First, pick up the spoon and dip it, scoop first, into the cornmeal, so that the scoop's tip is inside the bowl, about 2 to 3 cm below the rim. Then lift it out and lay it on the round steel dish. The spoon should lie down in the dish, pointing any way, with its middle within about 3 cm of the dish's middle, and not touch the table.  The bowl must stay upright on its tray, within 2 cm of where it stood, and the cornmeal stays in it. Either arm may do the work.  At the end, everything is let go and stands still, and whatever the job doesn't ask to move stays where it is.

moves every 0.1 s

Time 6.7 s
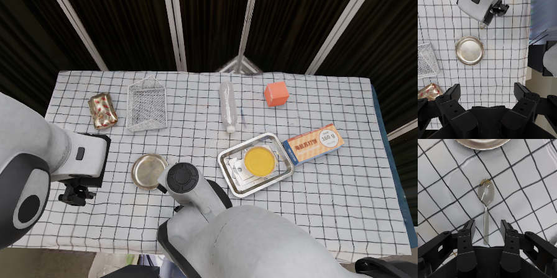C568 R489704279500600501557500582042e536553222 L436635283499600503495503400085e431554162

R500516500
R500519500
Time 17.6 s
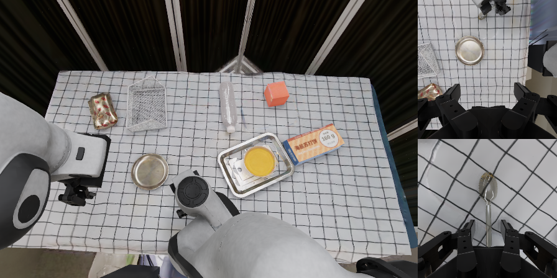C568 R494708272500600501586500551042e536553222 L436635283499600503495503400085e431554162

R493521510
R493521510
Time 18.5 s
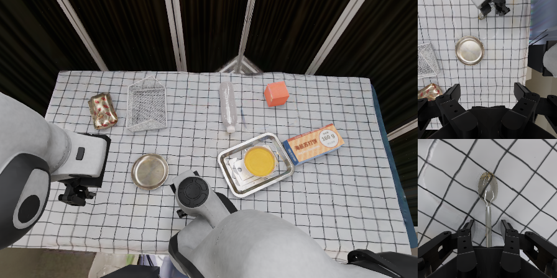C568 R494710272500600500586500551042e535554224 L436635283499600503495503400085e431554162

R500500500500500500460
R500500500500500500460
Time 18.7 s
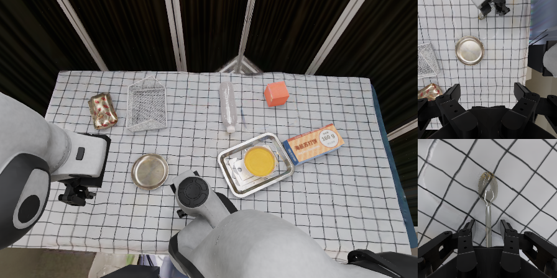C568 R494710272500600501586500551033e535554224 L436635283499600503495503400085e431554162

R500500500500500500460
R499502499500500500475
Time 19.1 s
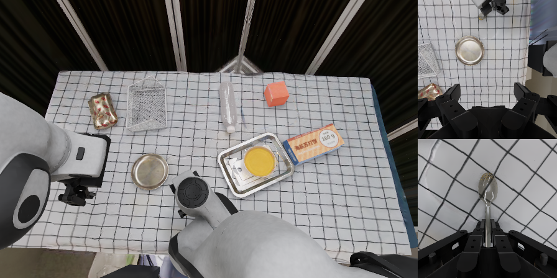C568 R494709272499600501586500551008e535554223 L436635283499600503495503400085e431554162

R501503500499501500492
R501503500499501500492
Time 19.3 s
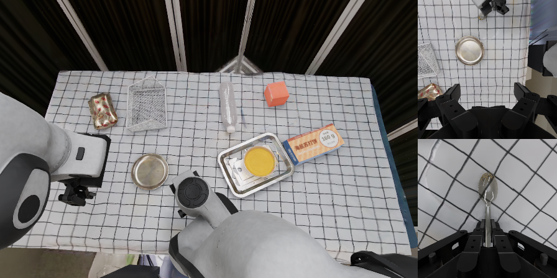C568 R494709272499600501586500551008e535554224 L436635283499600503495503400085e431554162

R501503500
R501503501
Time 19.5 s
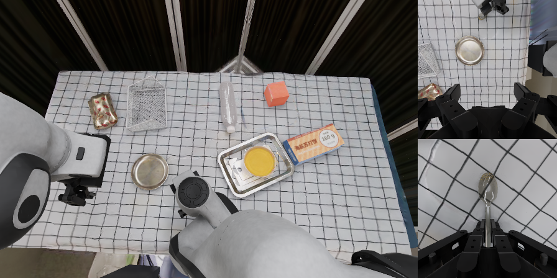C568 R494709272499600501586500551008e535554224 L436635283499600503495503400085e431554162

R501503500
R501503500
R501503500
R501503500
R500503500
R500503500
R500503500
R500503500
R500503500
R500503500
R500496500
R500489500
R501472501
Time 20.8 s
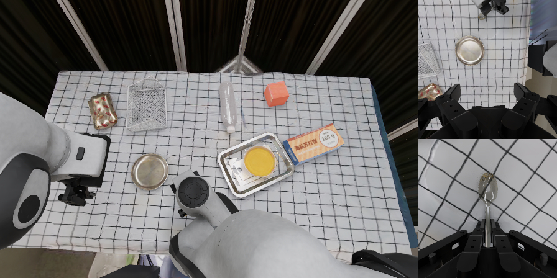C568 R494710272499600501586500551008e536554224 L436635283499600503495503400085e431554162

R501456501
R504440504497500498492
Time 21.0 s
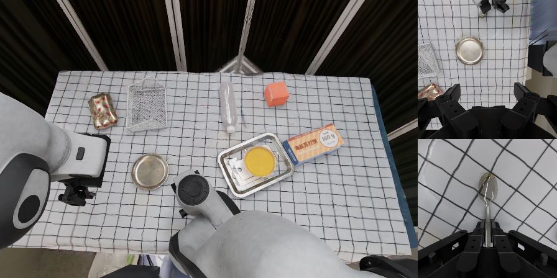C568 R495707272501600498586500550008e538553221 L436635283499600503495503400085e431554162

R505428508495499497492
R508430511491499495492
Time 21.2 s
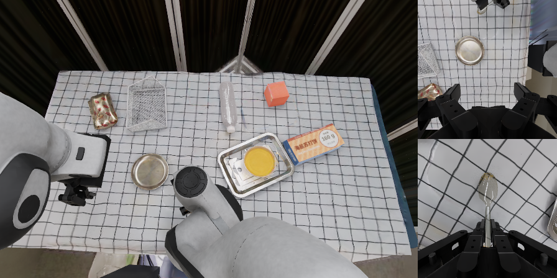C568 R497699273505600495587498550008e541550216 L436635283499600503495503400085e431554162

R510438513488498495492
R505457510491498497492
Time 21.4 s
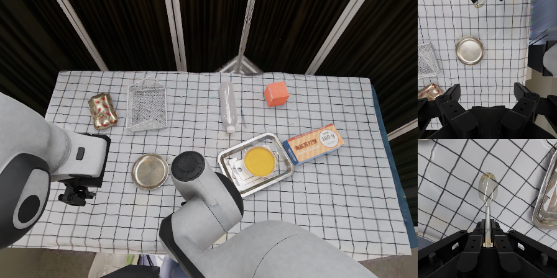C568 R500691274509599489587497550008e545548212 L436635283499600503495503400085e431554162

R499474507494498500492
R494486503497499502492
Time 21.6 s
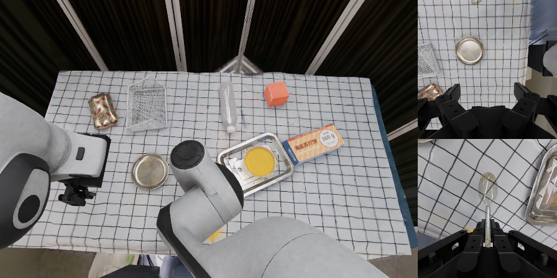C568 R501688276511599487587497550008e545548211 L436635283499600503495503400085e431554162

R493490499498499503492
R492491499498498503492
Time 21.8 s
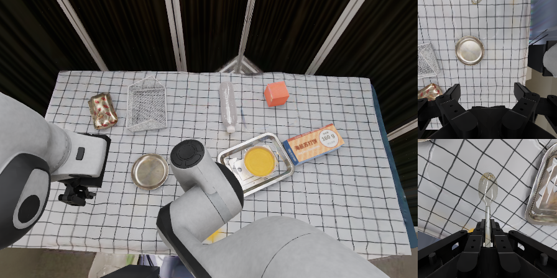C568 R501688275511598486587498550008e546548211 L436635283499600503495503400085e431554162

R492491499499498503492
R493491500
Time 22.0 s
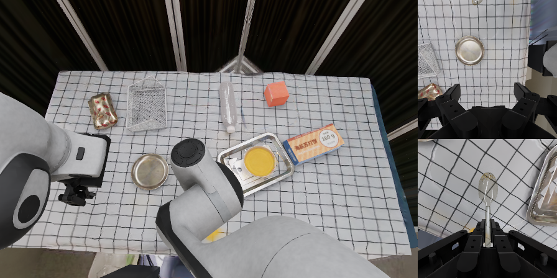C568 R500688275510598485586499550008e546548211 L436635283499600503495503400085e431554162

R494492500
R496493499
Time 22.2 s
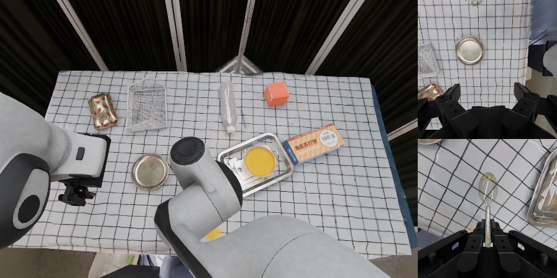C568 R499687276509599485586500551008e546548211 L436635283499600503495503400085e431554162

R498495498
R500496498
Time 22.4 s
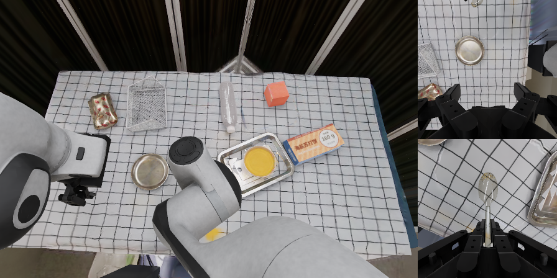C568 R499686276509599485586500551008e546548211 L436635283499600503495503400085e431554162

R502498499
R502499499
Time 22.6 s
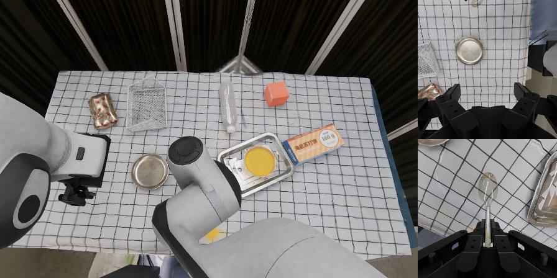C568 R499686276508599486586500551008e546548210 L436635283499600503495503400085e431554162

R502500499
R502501498
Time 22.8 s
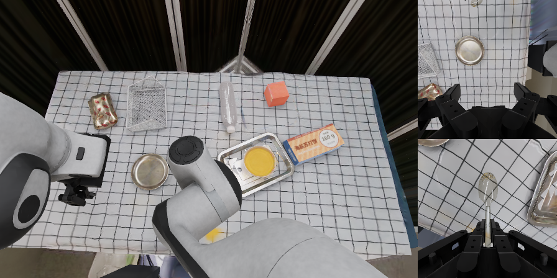C568 R499686276508599486586500551008e546548210 L436635283499600503495503400085e431554162

R502502498
R502502498
R501501498
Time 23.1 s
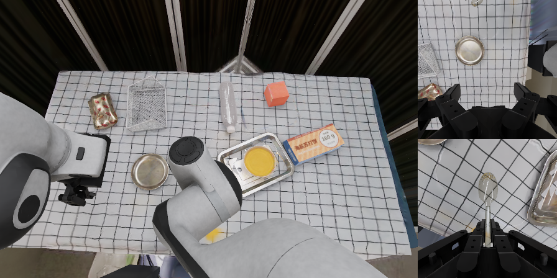C568 R499686275509599485586500551008e546548210 L436635283499600503495503400085e431554162

hold
hold
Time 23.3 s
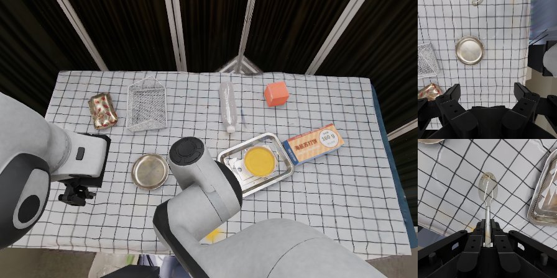C568 R499686275509599485586500551008e546548210 L436635283499600503495503400085e431554162

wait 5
R514497504498500499492
R528493508495500497492
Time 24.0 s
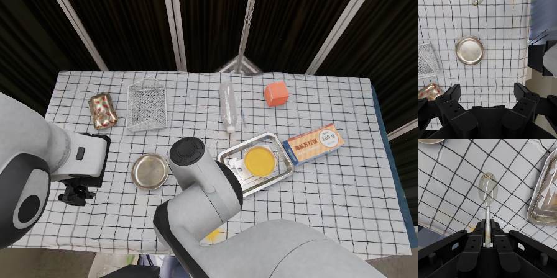C568 R500686275509598485586500551008e546547210 L436635283499600503495503400085e431554162

R534491510494500496492
R543487513491500494492
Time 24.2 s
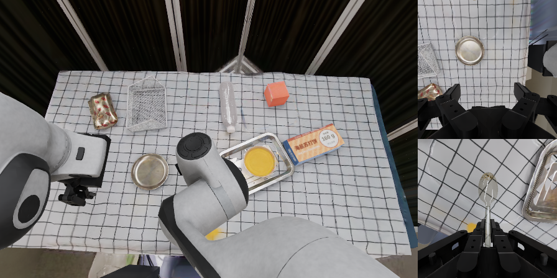C568 R505685276510598482586501551008e548547210 L436635283499600503495503400085e431554162

R546483516489500492492
R548481519487500491492
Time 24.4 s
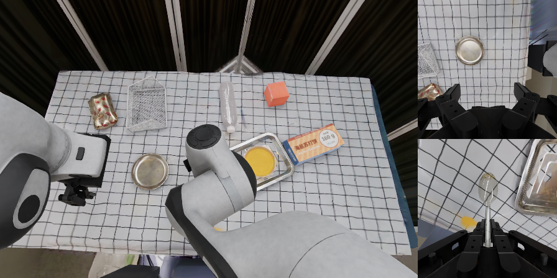C568 R511683276512596476586502550008e549547210 L436635283499600503495503400085e431554162

R538485519490499492492
R539487521489499491492
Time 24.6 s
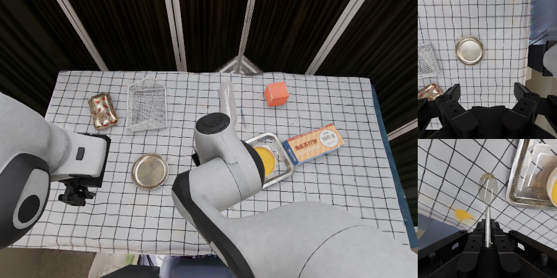C568 R517680277514595471587503550008e550547210 L436635283499600503495503400085e431554162

R542490521488498489492
R548491523486498487492
